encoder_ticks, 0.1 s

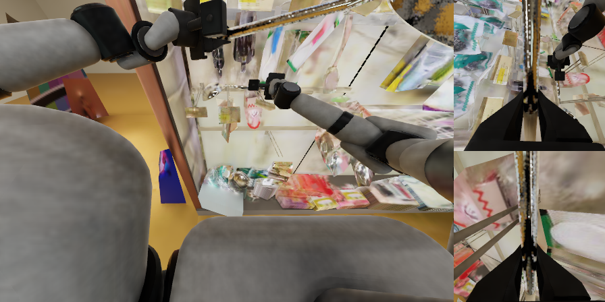R joints -48 34 -41 -106 -41 52 -41, 706 -147 60, 90 -6 -44, 43 -8 90, 18. L joints -57 80 -30 -131 18 -12 -18, 503 61 264, 58 -81 -12, -22 -2 -97, 21. Torso joints 548. Base. Camera 65 61 289, 70 0 -71, -1 -100 0
1498,2438,1586,838,1586,2640,1581,18,1400,2963,1708,560,2252,1907,1844,21,548,0,0,2048

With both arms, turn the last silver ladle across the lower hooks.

1494,2421,1593,868,1585,2624,1584,0,1385,2963,1691,568,2250,1902,1845,0,548,0,0,2048
